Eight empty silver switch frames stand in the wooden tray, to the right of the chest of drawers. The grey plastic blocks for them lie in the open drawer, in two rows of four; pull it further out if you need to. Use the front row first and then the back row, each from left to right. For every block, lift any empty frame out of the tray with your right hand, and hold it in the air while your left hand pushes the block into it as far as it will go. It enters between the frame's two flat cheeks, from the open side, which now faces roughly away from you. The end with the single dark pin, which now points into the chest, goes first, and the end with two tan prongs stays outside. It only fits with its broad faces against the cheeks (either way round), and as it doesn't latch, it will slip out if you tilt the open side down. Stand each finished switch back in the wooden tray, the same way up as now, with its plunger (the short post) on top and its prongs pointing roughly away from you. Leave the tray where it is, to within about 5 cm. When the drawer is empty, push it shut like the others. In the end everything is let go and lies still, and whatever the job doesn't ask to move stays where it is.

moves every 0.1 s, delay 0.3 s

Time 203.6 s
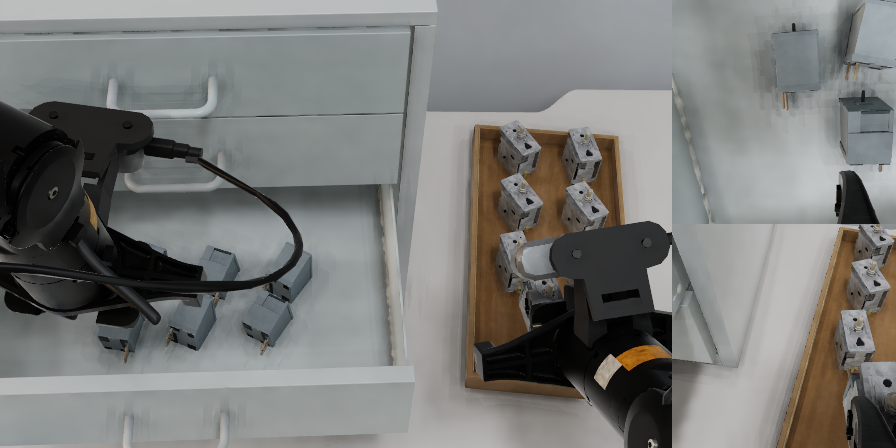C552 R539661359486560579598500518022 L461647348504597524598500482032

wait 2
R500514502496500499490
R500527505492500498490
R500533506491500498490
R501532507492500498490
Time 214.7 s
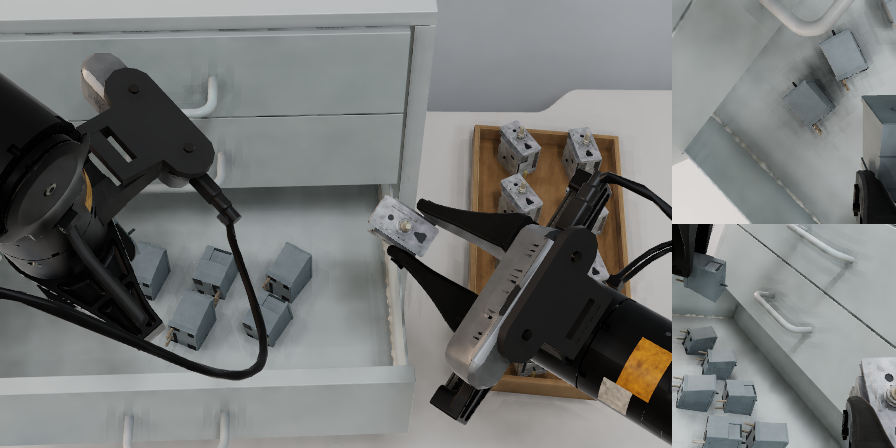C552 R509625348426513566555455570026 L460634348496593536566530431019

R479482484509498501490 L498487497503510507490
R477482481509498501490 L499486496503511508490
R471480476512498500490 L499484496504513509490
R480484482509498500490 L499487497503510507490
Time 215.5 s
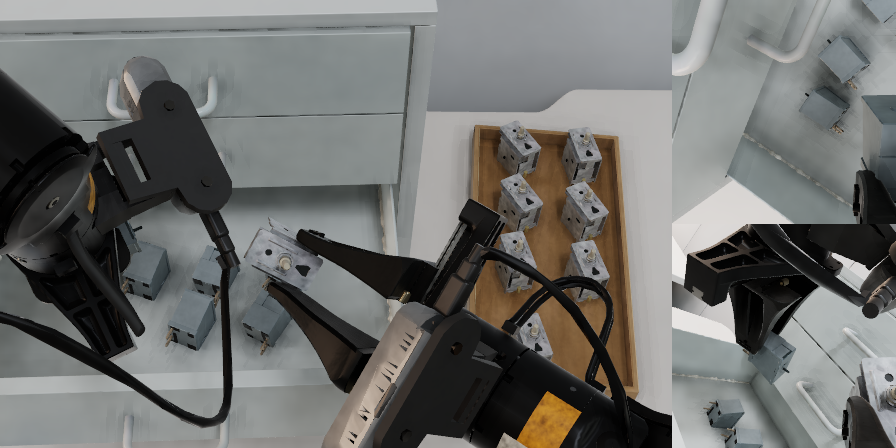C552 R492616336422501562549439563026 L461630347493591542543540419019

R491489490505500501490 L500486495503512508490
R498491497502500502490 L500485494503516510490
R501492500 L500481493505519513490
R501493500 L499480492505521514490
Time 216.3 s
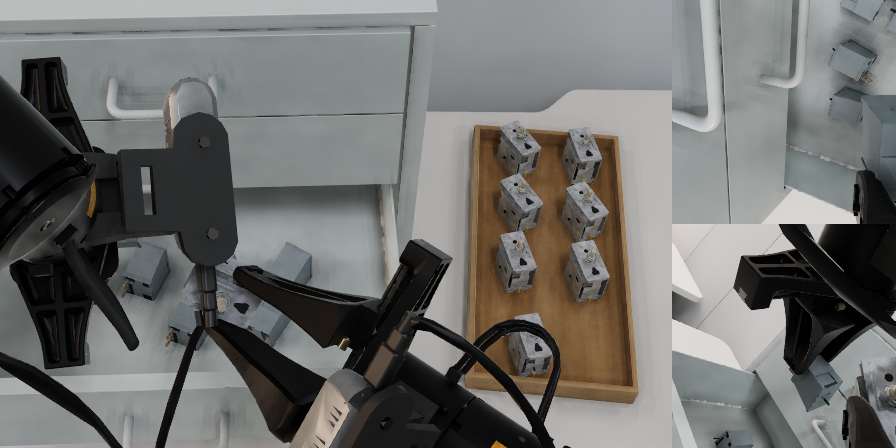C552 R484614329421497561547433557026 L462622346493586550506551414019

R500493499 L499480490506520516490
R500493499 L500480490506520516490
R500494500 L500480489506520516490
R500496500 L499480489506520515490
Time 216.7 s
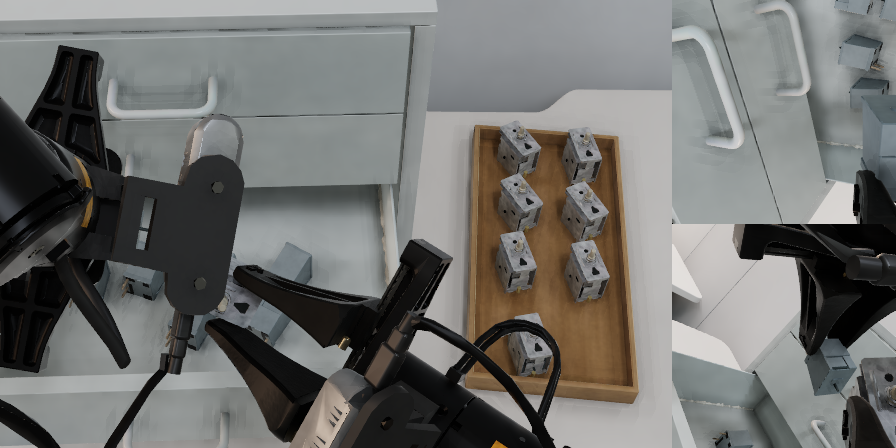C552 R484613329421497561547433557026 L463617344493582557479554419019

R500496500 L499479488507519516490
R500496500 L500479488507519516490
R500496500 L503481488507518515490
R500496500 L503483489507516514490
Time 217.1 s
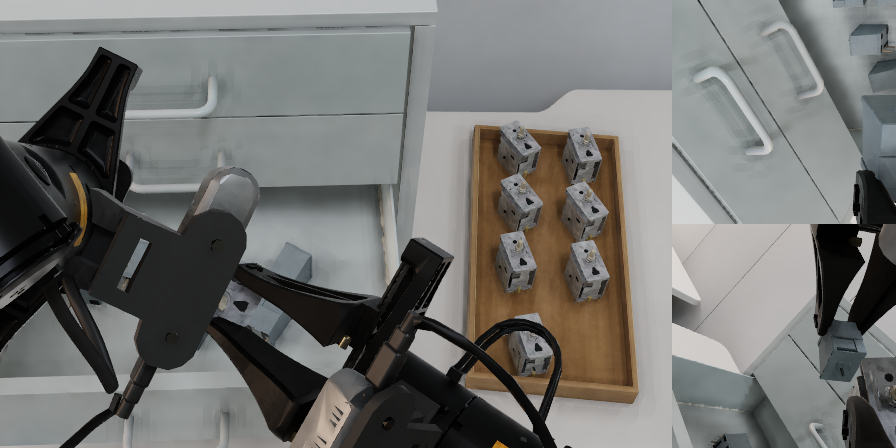C552 R484613329421496561547433557026 L464611341495577563452554430019

R500496500 L501488491505511510490
R500497500 L502494494503506506490
R500498501 L504498495502503503490
L505500495502502502490
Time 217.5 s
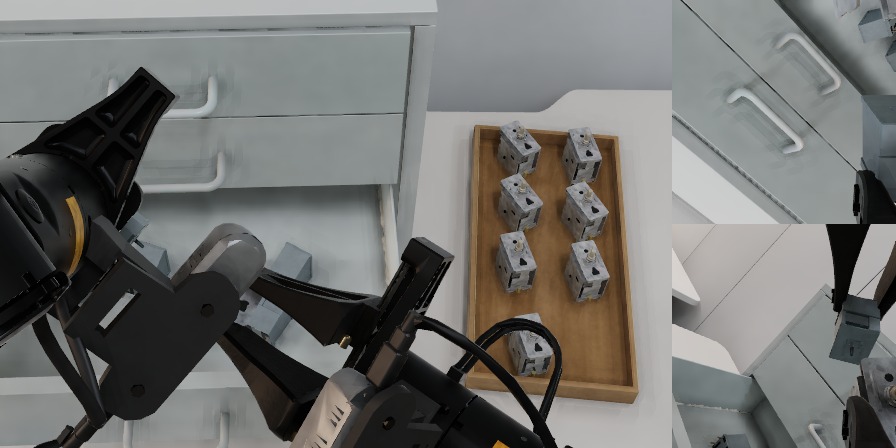C552 R484612329421496561548433557026 L466606338497572569432549445019

L505501495502501502490
L506501496
L506501497502500502490
L505502498
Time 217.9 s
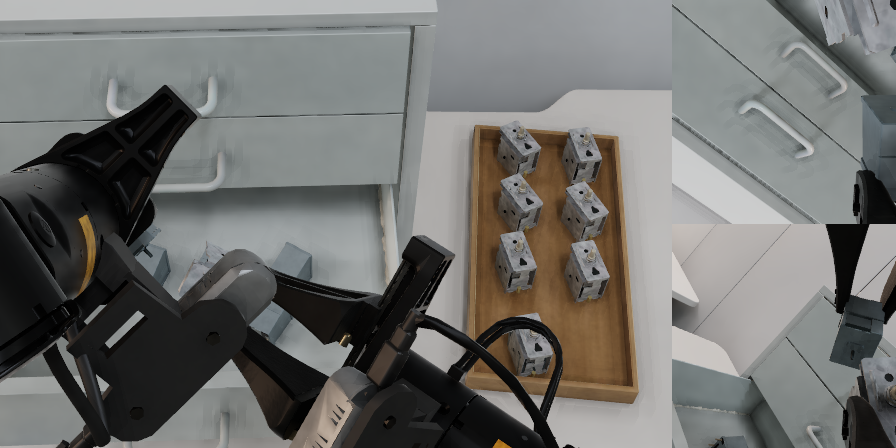C552 R484612329421495561548433557026 L468606337498571570428548450019

L502502499
hold
L498501499
L498500499
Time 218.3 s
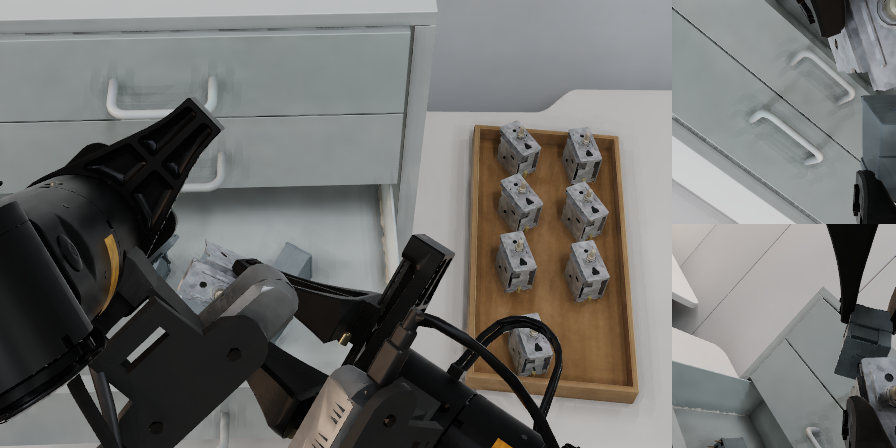C552 R484612329421495561548433557026 L470606336499570571427548451019

L498501499
L498501499
L498501499
L498501499
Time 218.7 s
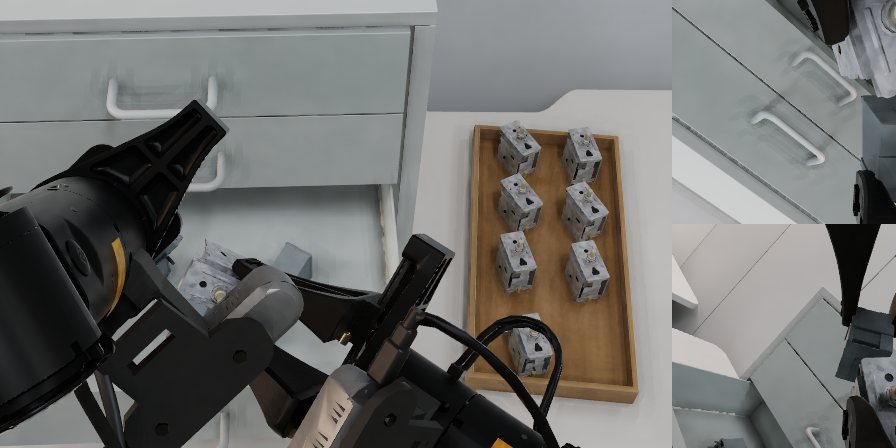C552 R484612329421495561548433557026 L471606336499570571427548452019

L497501499
L497501499
L498501499
L498501499
hold
L501502499502501500490
L503503499504501499490
L507504499504501499490
L511501499503501498490
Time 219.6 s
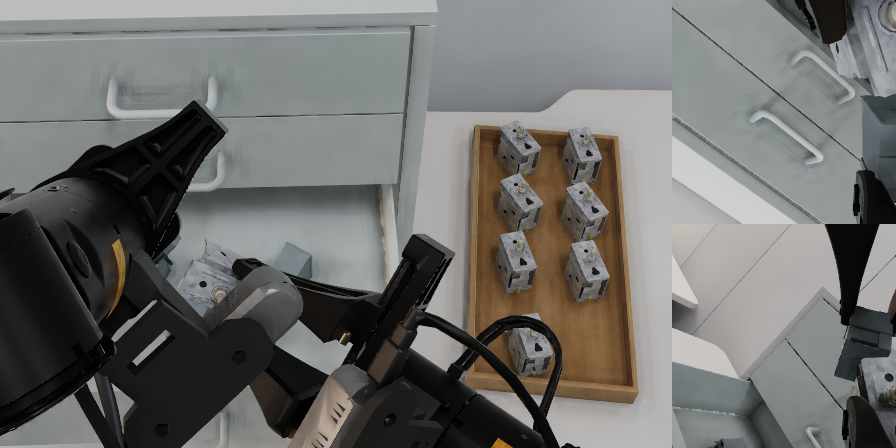C552 R484612329421495561548433557026 L470606336498570572427548451019

L510499500502501498490
L508499501
L507497502
L507494503502500497490
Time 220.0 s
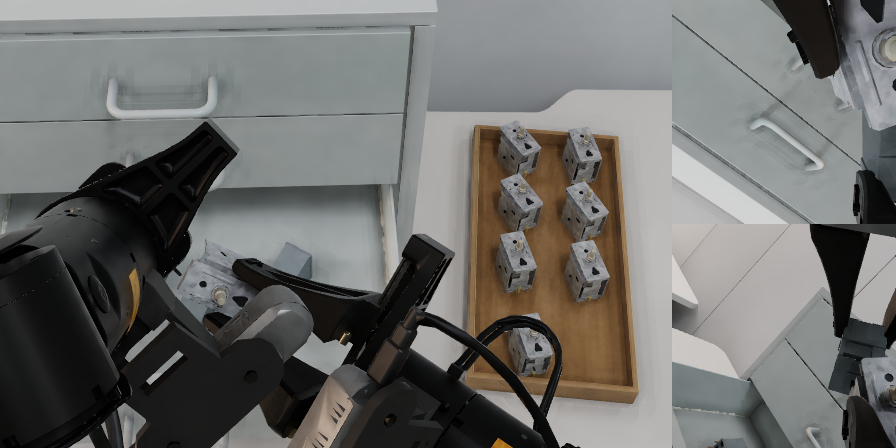C552 R484612329421495561548433557026 L472608335498568573427549452019

L505494502504495491490
L503496500505491484490
L502498499505490483490
L501499497504492484490
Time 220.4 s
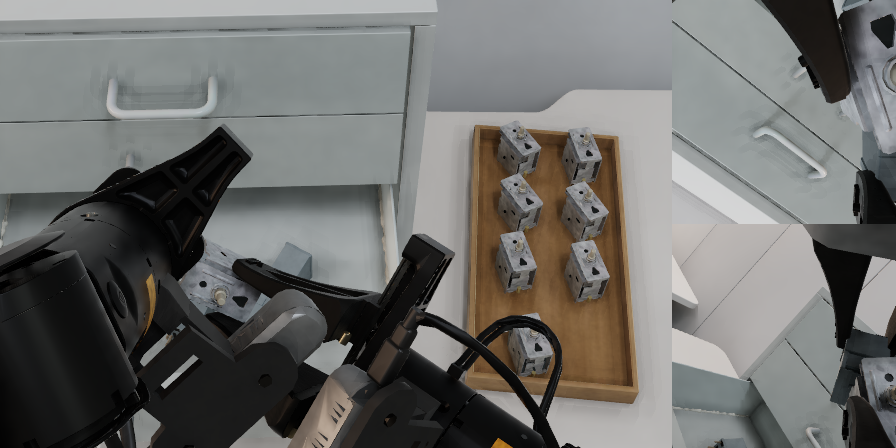C552 R484612329421495561548433557026 L473609335498568573428549452019

L501497496504493486490
L502498496504494486490
L503497496503496490490
L503496497502499493490
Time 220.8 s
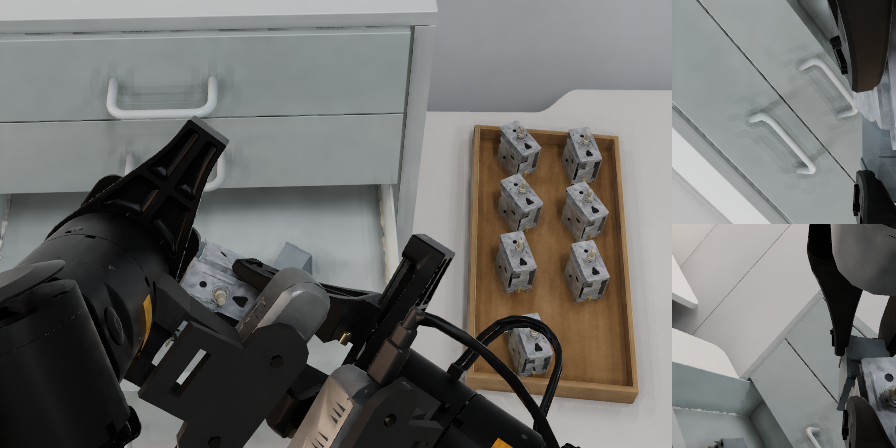C552 R484612329421495561548433557026 L473610335499566575442561446019

L504495498502501496490
L504495498502502497490
L504495498501502497490
L504495498501502497490
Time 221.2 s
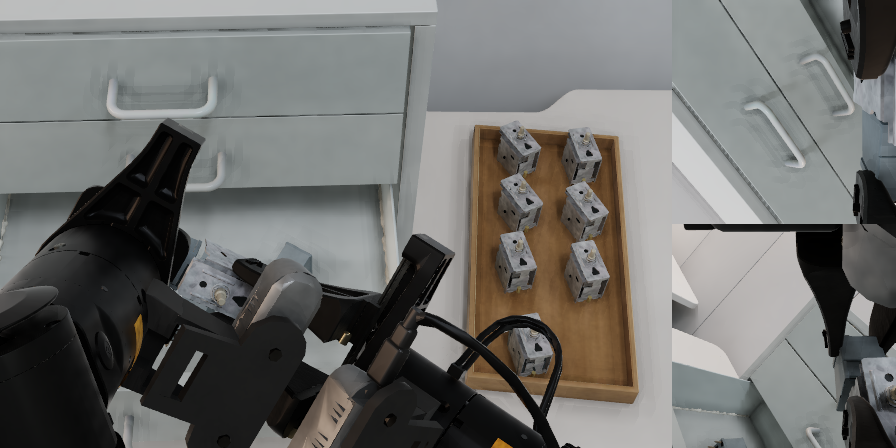C552 R484612329421495561548433557026 L472610335500565576450566444019

L504495498501502497490
L504495498501502497490
L504495498501502497490
L504495498501502497490
L504495498501502497490
L504496498501502498490
L503498499
hold
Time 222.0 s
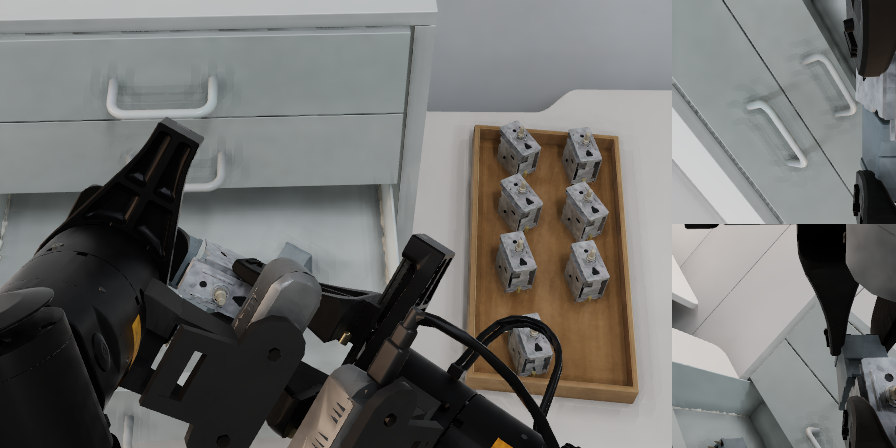C552 R484612329421495561548433557026 L472610335501564577450567445019

hold
hold
L499499496500499500490
L498498493
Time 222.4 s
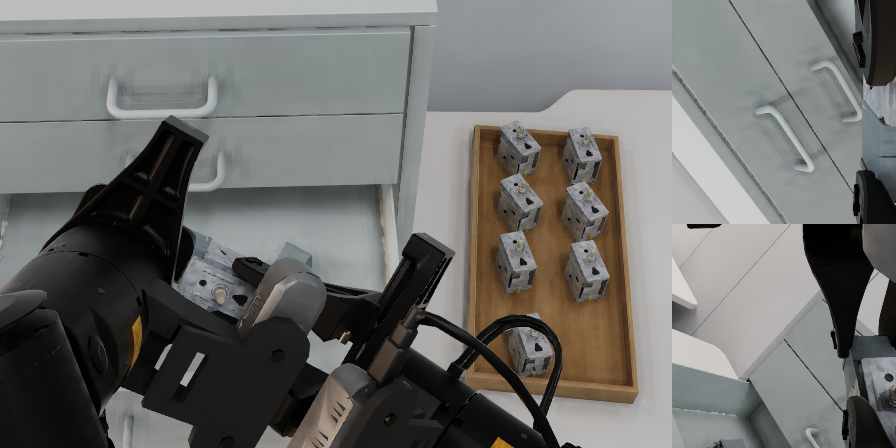C552 R484612329421495561548433557026 L474609334503564577451568446019

L498498492500499499490
L496499493500498499490
L497501495
L499501496
L501502499498502497490
L503505500496506495490
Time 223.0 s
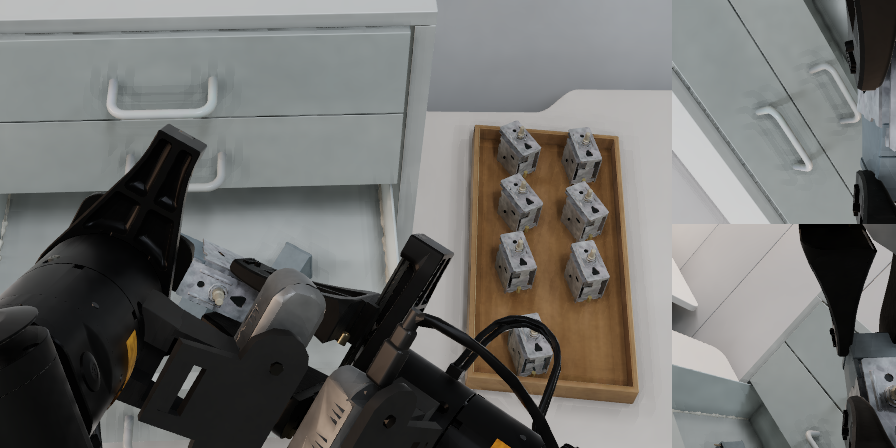C552 R484611328421494561548433557026 L474609333504563577451569446019

L506506501495508494490
L508506501495508494490
L507506502495506495490
L507506502496506495490
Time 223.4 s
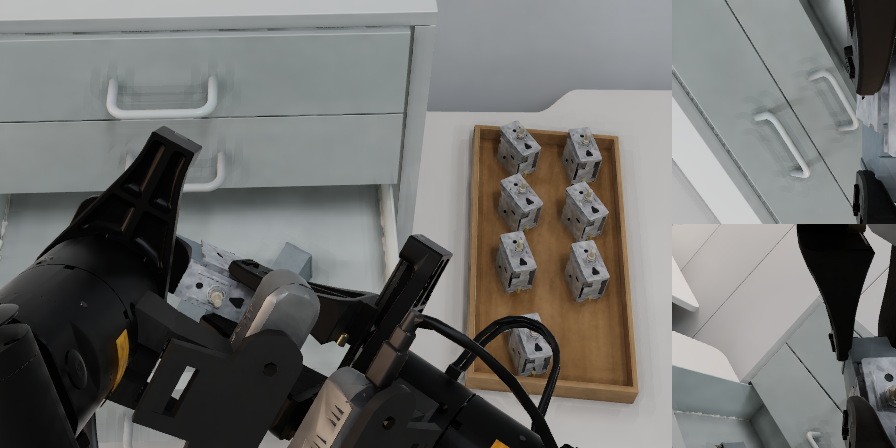C552 R484611328421494560548433557026 L474609332509565576452569446019

L505505502497505496490
L503503502498503498490
L501502501
hold
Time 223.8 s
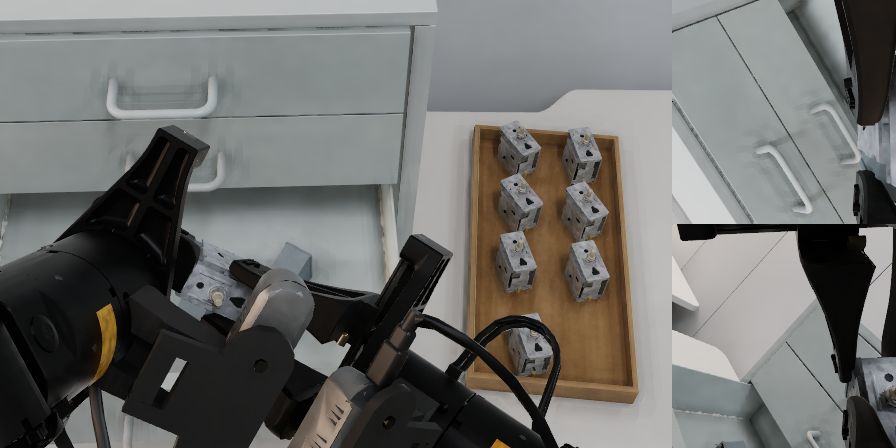C552 R484611328421494561548433557026 L477611333517568572452569446019

hold
hold
L500501501499500500515
L500501501499500500515
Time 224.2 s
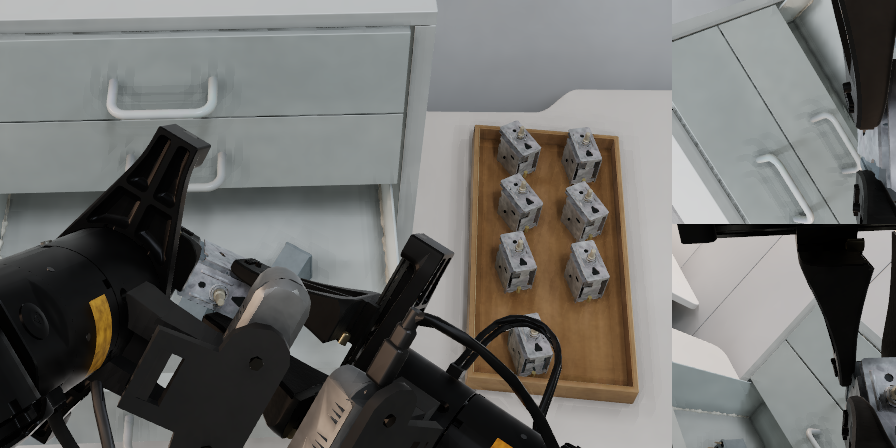C552 R484612329421495561548433557026 L477612333520568570452569446019

L500501501500500500512
hold
hold
hold
L495501501497501499500
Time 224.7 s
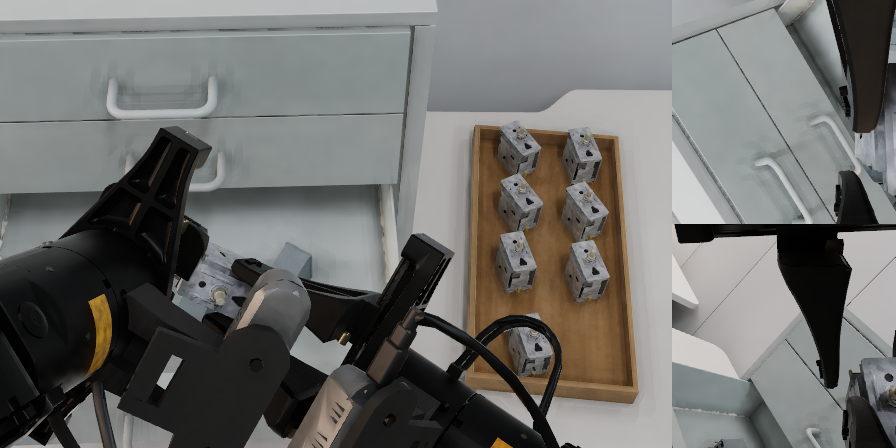C552 R484612329421495561548433557026 L477612333521569570452569446033

L492501502494502498500
L490499502493504497500
L492494502495506496500
L493488504497507494500
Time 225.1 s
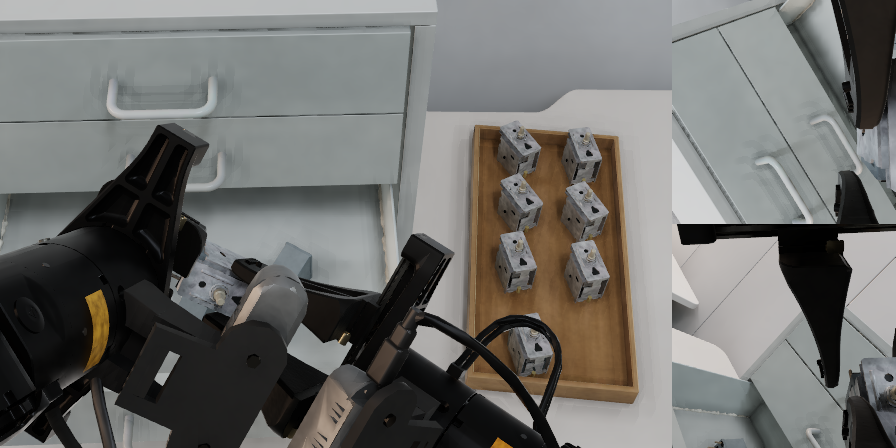C552 R484612329421495561548433557026 L477612333521570569452569445033

L494485505499507493500
L497487504500505494500
L500490502501503496500
L501492501501502498473
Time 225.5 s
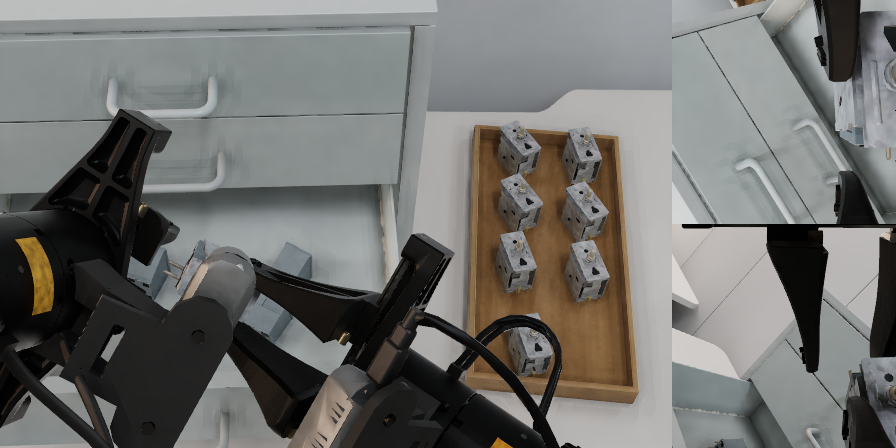C552 R484612329421495561548433557026 L473613334527574562451566443033

L501493501502501499473
L501493501502500499486
L501493501
L500494501
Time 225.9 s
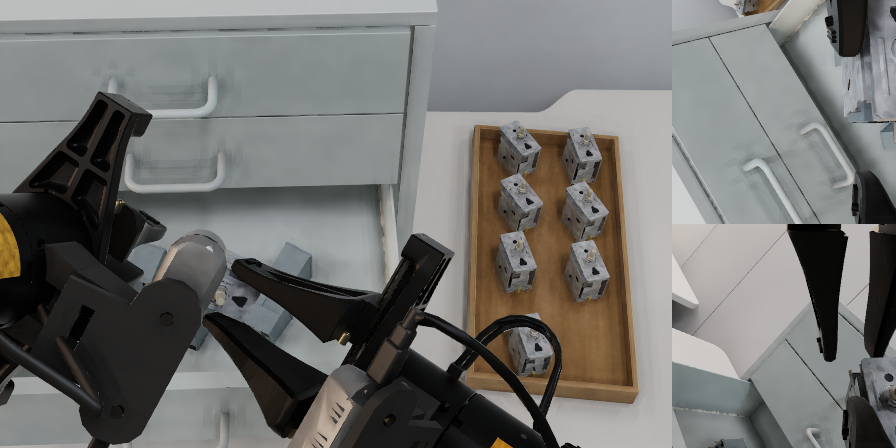C552 R484612329421495561548433557026 L473611334532574560451567444012

L500494501
L500494501
L504497501
L509499500
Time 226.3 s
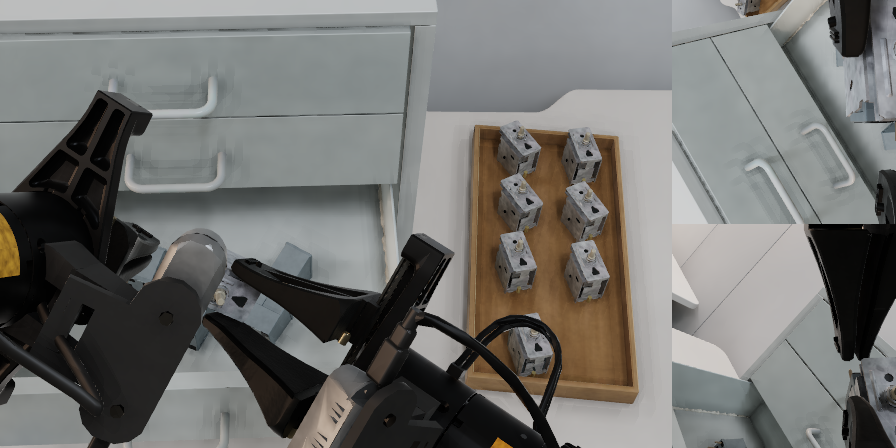C552 R484612329421495561548433557026 L473611335532573560452567444003

L513501499
L513504499
L512506499
L511508500
L507507500
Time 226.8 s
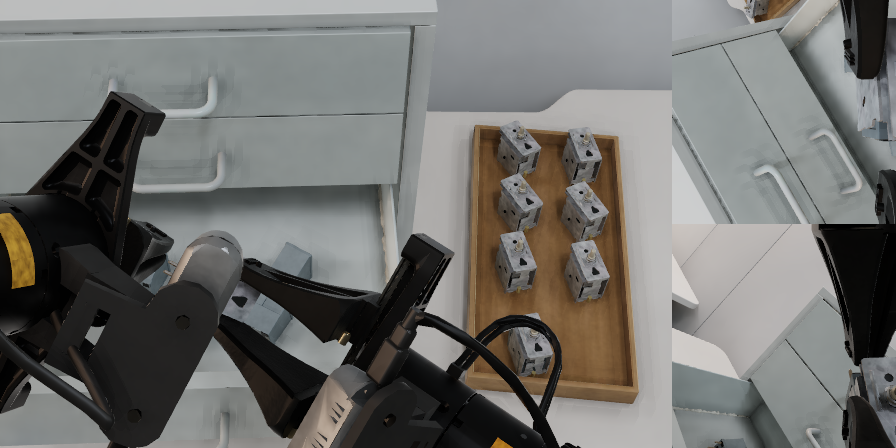C552 R484612329421495561548433557026 L475610334533572561453569445003

L504506501
L499504501
L496502501
L493501502
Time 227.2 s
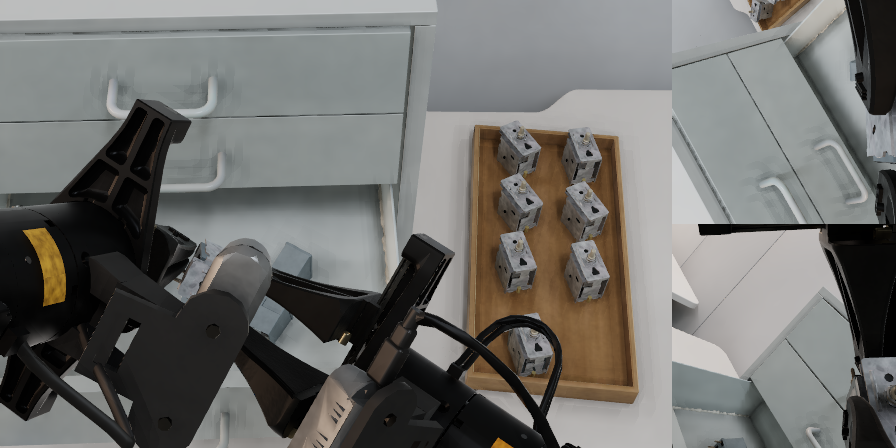C552 R484612329421495561548433557026 L478611334533571562453569445003

L492500502
L491498501
L491497500
L491496499
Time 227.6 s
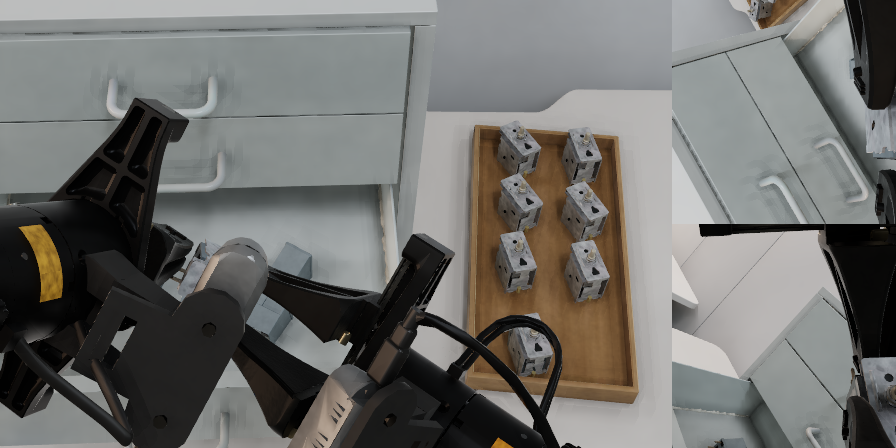C552 R484612329421495561548433557026 L477611334533571562453569446002

L493497499
L496498498
L497499498
L498499498
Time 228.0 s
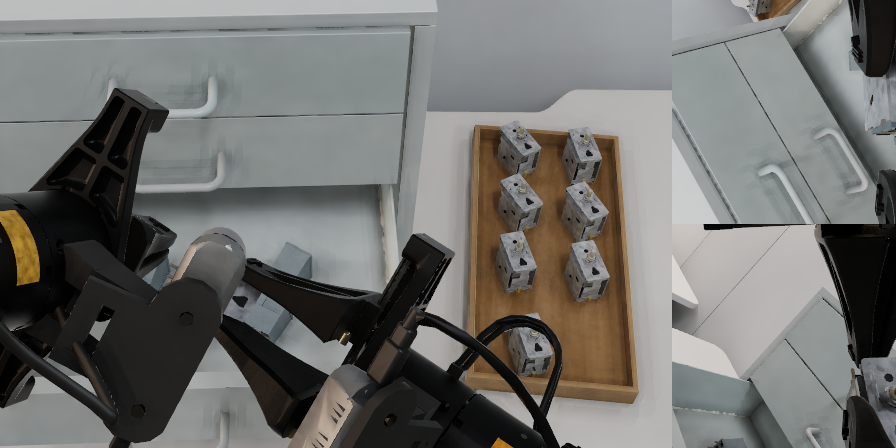C552 R484612329421495561548433557026 L475610335533571562453569446002

L498499498
L498499498
L498499498
L498499498
L498498499
L499498499
L499498500
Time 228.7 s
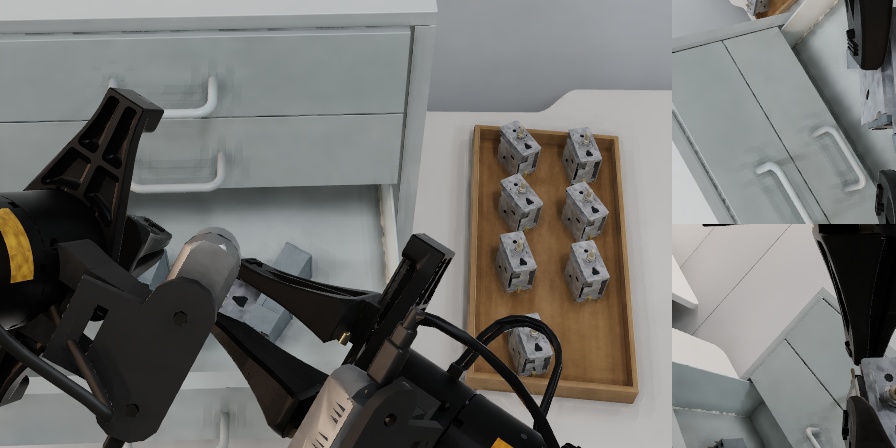C552 R484612329421495561548433557026 L474610335533572561452569445002

L500498500
L500498501
L500498501
L500498501
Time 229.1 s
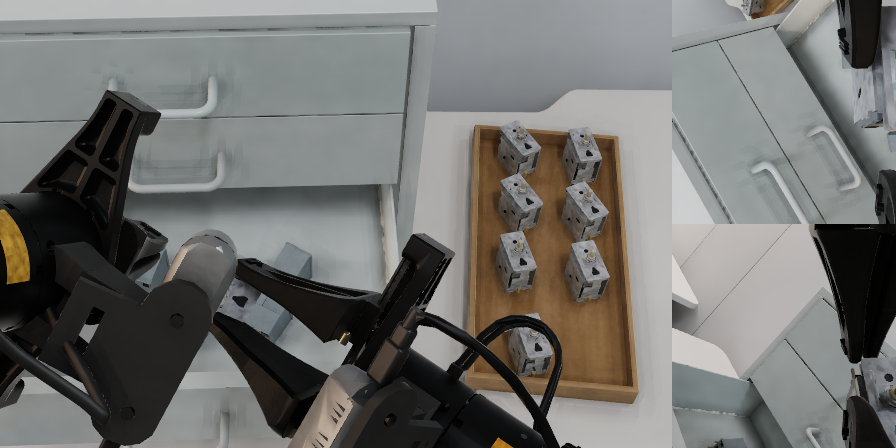C552 R484612329421495561548433557026 L474611335533572561452568445002

hold
L500498501
hold
R512505503499502501490 L494495502
R523509507497503502490 L487492502
R532512516493507503490 L489493502500500500531
R534511523489510505490 L494495500500501500531
R526507520491509505490 L499498500500501500518
R526508522490510505490 L500503501496496497500
R529511525488512505490 L500507503493490494500
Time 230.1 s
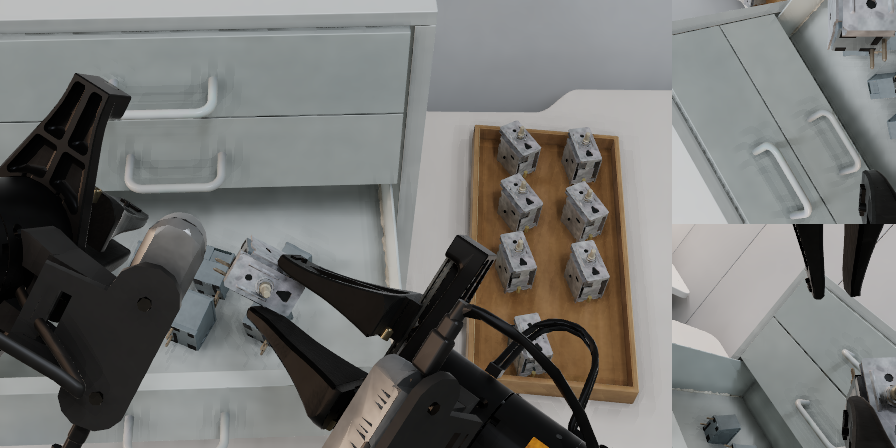C552 R491615332424496565553437557026 L471609335533572561452568445023

R528512524489512505490 L500509504492489493500
R530517524487513505490 L501513505490487493500
R531521524486513505490 L501516506489486493500
R528522521487511504490 L501515505490487493500
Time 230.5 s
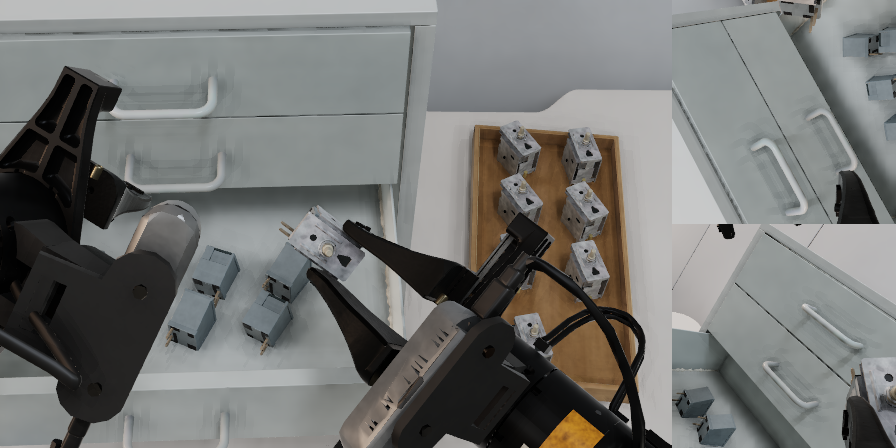C552 R499616339432498574563446556026 L471608335533573560457568441032

R530525520486512504490 L501515505490487493500
R531528519486513504490 L501516506490486493500
R529526517487511504490 L501515505491487494500
R530529516486512504490 L501515505490486494500
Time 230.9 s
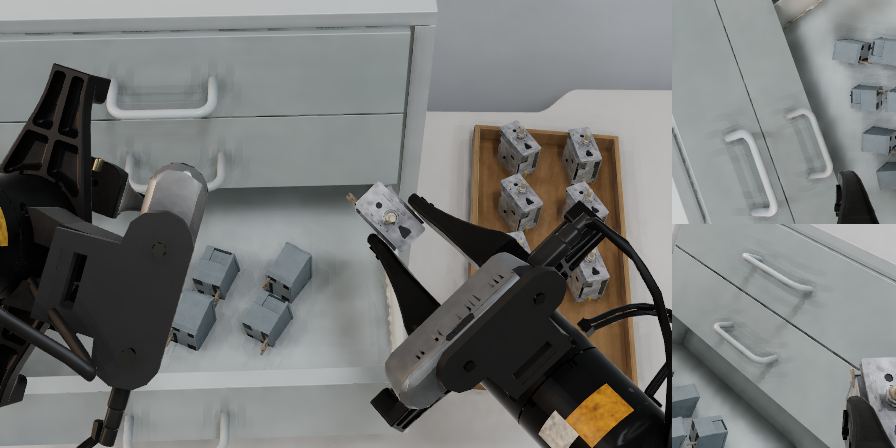C552 R508620347443503582573457553026 L471611336531576557472565429032

R532531515485513504490 L501515505490486493500
R529530512486511504490 L500515505491487494500
R531532511486512504490 L500516504491487494500
R533534511486513505490 L501516504490485494500
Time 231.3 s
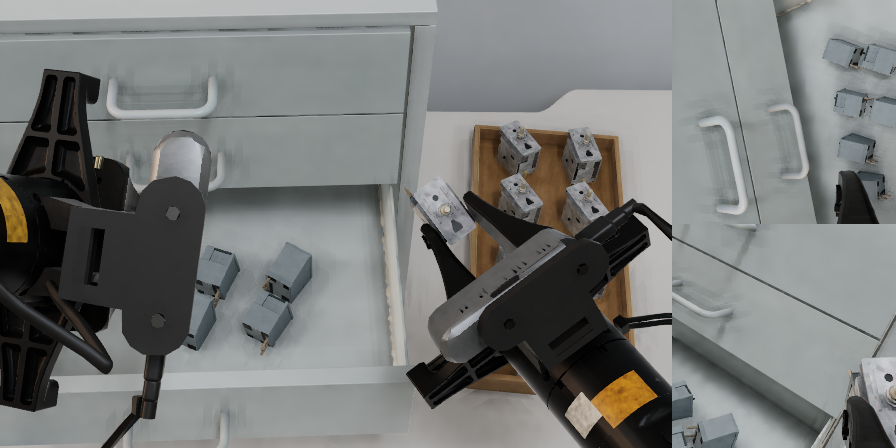C552 R517627352453511588582468548026 L471615337529579554487559420032

R530532509487512504490 L501515504491486494500
R531534507487512504490 L501515503491486494500
R532536505486512504490 L501516503491486494500
R530534503487512504490 L501515504491486495500
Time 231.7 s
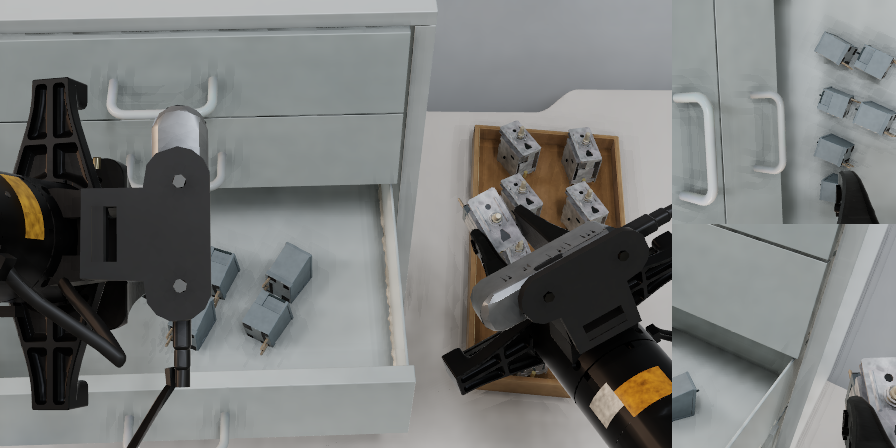C552 R526635356463519591588478541026 L471618338527581552501553415032

R531536501486512504490 L501515504491485495500
R532537500486513504490 L501516503491485495500
R531536499487512504490 L501515503491486495500
R531537496487513504490 L501516503491486495500
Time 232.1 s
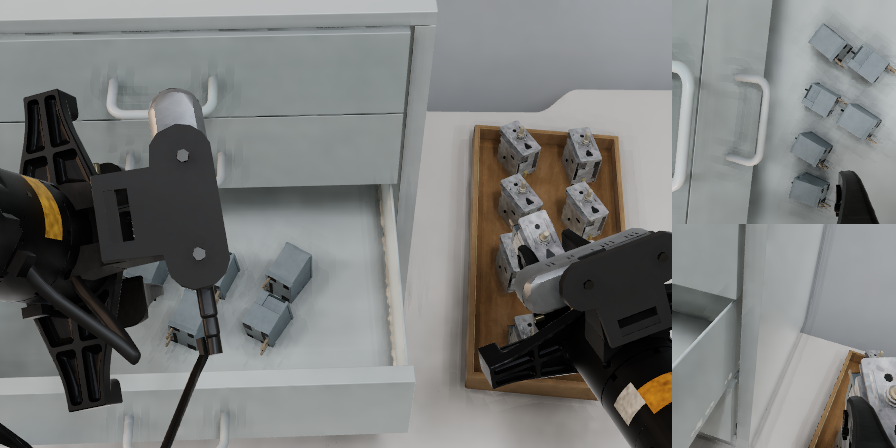C552 R536645358475530592595488530026 L472621339524584548520544412032

R531538494486513504490 L500516503491485495500
R529537493487512504490 L500515502492485495500
R521526494490508503490 L501517502491482495500
R511515495494504501490 L501518503489480494500
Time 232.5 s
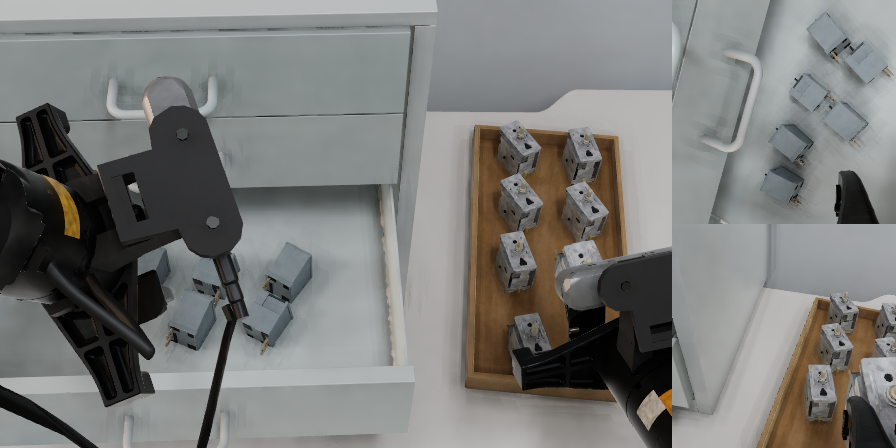C552 R545655359485540590598496518026 L472625340522587544535535413032

R505508496497502500490 L501520503489478494500
R503506496 L500521502489478495500
R502506496 L501521502489478495500
R502505497 L500521502489478495500
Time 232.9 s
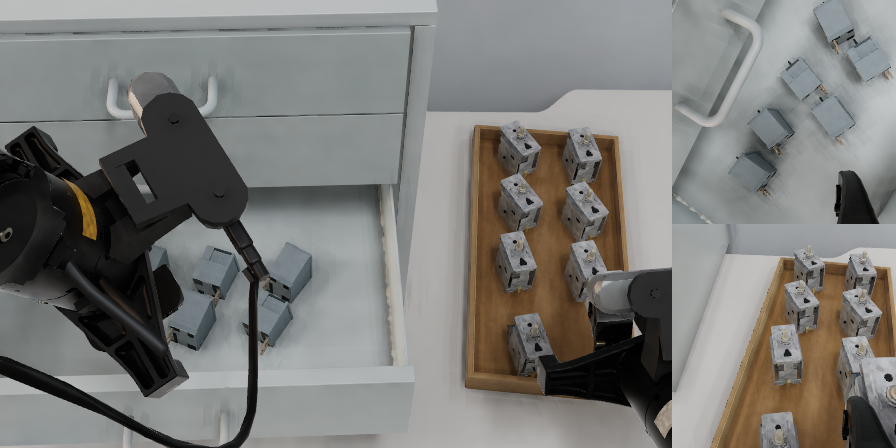C552 R551661358492547588600501509026 L472629341520590540554524419032

R502505497 L500521502490477495500
R502505497 L500521501490477496500
R501505497 L500522502490478496500
R501504497 L499524504490479497500
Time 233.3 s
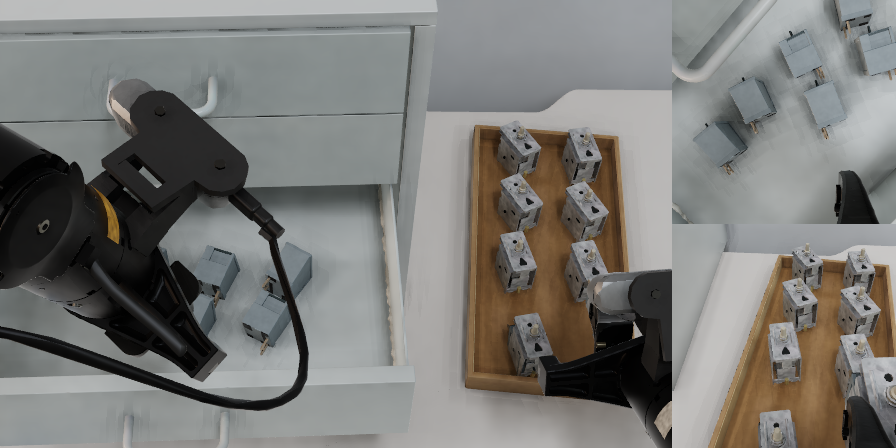C552 R552662358492547588600501508026 L473634341517593534573511433032

R501504497 L499524505492486499500
R502504497 L499522505494491500500
R502504497 L499519505496495501500
R501504497 L500515505497497501500
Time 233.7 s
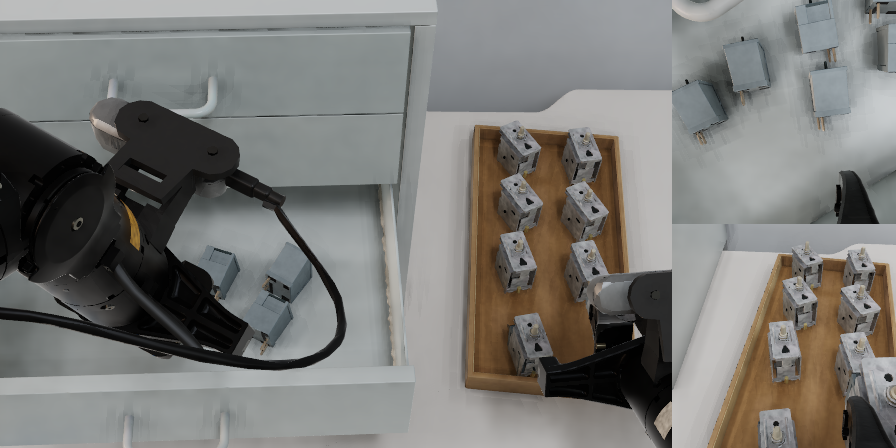C552 R552662358492548588600501508026 L473639342514595529586503450032

R501504497 L501513505498498501500
R502504497 L500512505
R502504497 L500513505498498500500
R501504497 L500513506
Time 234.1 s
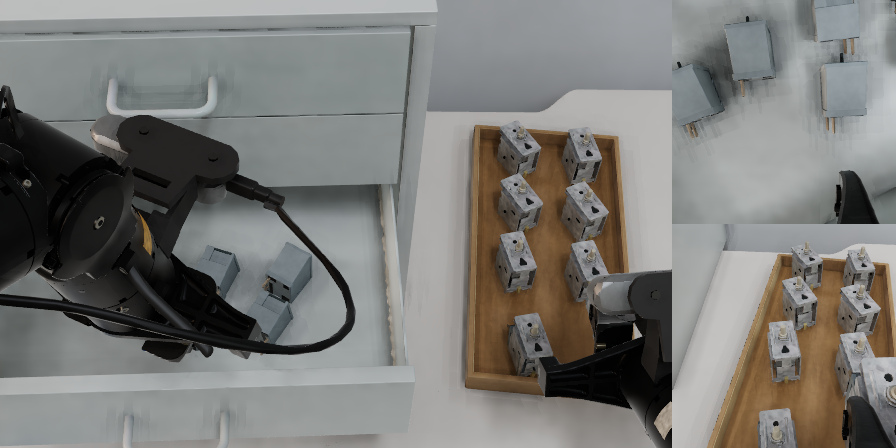C552 R552662358492548588600501508026 L472645344511596525590501456032

R501504497 L501510505
R502504497 L502507504
R502504497 L502505504
R501503497 L502504504
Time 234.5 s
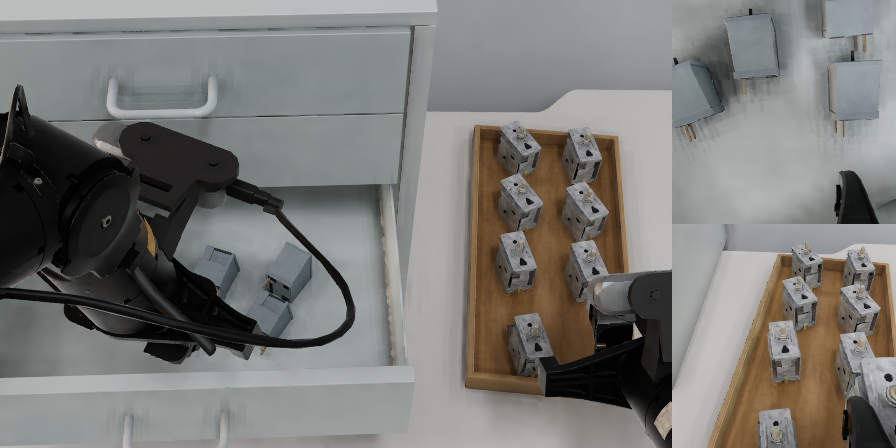C552 R552662358492548588600501508026 L472648344510597523590500457032

R501504497 L502504503
R501504497 L502504503
R502504497 L502504503
R502504497 L502504503
R502504497 L502504503
R501504497 L501503502
R501504497 L501502502
R501503497
R501503497
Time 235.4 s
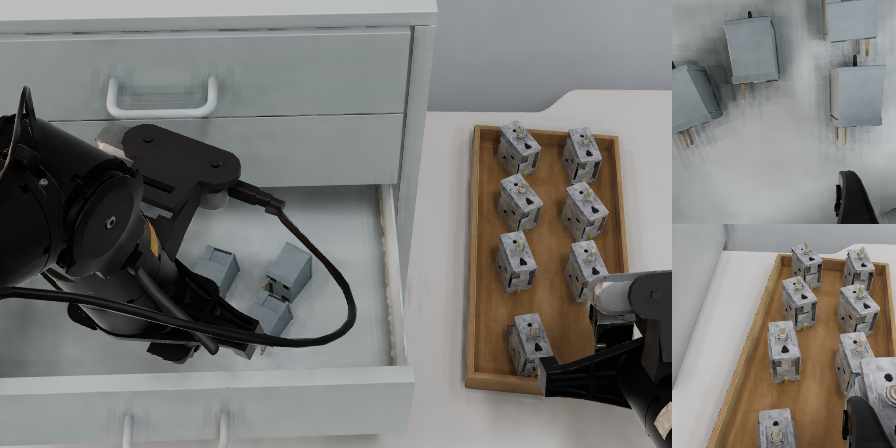C552 R552662358492548588600501508026 L472649345511597523591500458032

R501503498
R501503498
R501502498
R501502498
R501502498
R501502498
R501502498
R501502498
R501502498
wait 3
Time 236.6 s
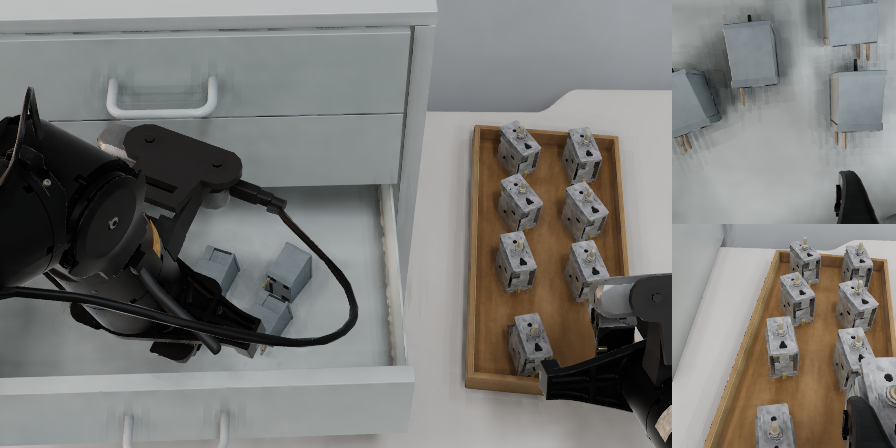C552 R552663357493548587600501508026 L472649345511597523591500458032

hold
R499514503496499499490
R498527505492499499490
R498533506490500499490
R498532507491500499490
R498525506494500500490
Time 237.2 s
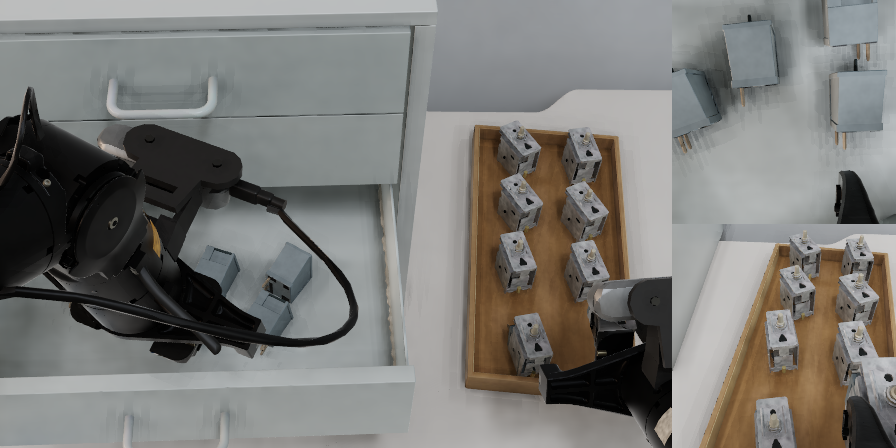C552 R552665357493550586600501508026 L472649345511597523591500458032

R499519505497500500490
R500514504
R499511505
R499504506
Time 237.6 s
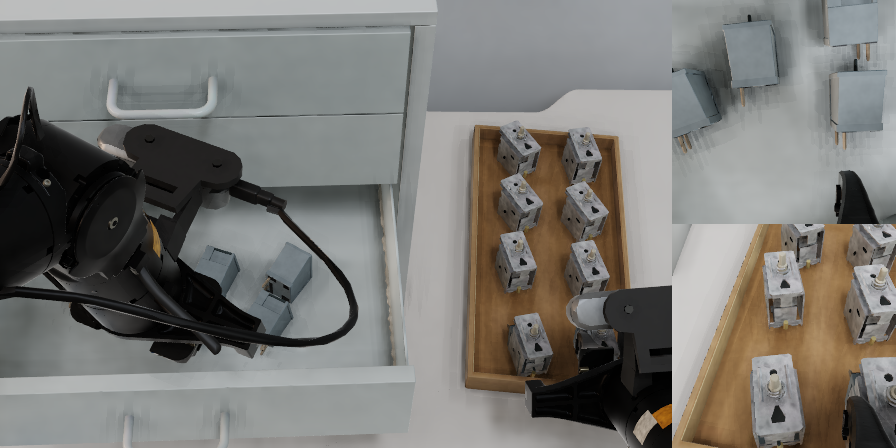C552 R551675358494558581600500508026 L472649345511597523591500458032

R499501505
R499501503
R499501502
R500501502500500501517
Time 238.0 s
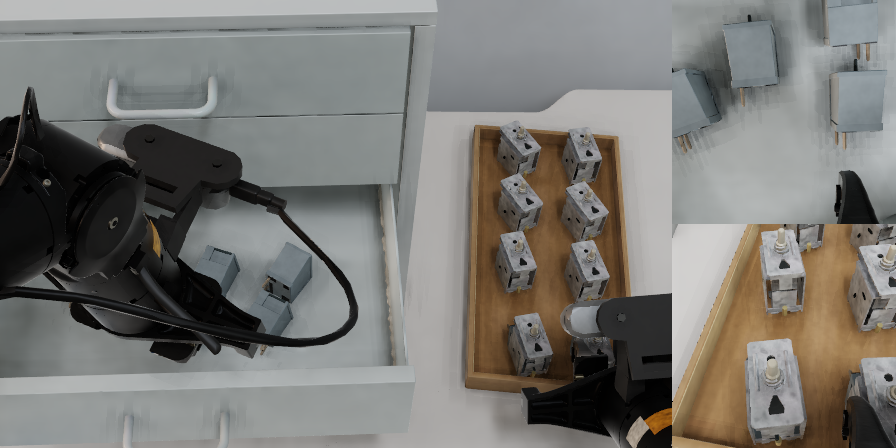C552 R552679358494559580600500508026 L472649345511597523591500458032

R499501502500500501517
R499501502500499501514
R499501502
R499501502
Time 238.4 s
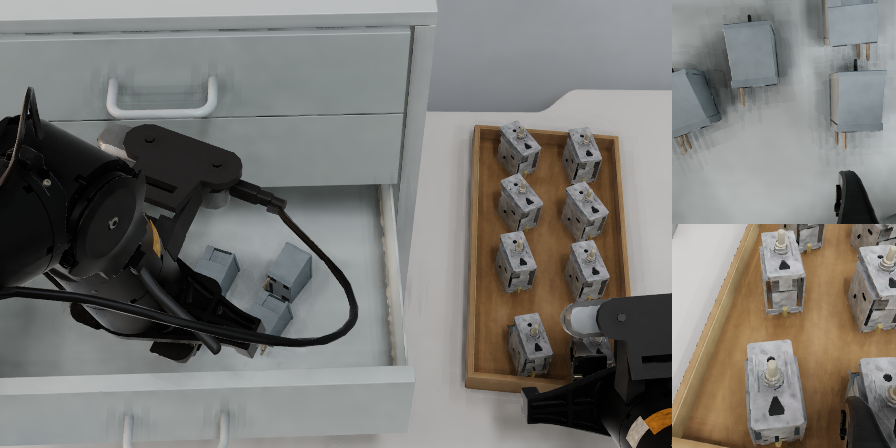C552 R552679358494559580600500508034 L472649345511597523591500458032

R500501502
R500501502
R500500502
R499487497
